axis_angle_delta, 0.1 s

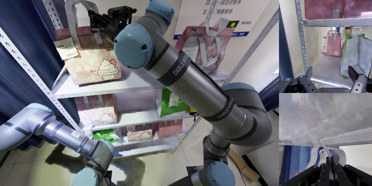R 468 244 1039, 61 72 33, 77 -64 -1, 7. L 478 687 249, 35 -92 -17, -93 -36 1, 88. Camera -69 79 1140, 69 -3 -72, -4 -100 1

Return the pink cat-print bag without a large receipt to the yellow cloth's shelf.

right position: -6.2 -3.0 0.6; rotation: 0.05 -0.24 -0.97 0.5; gripper: 0.0
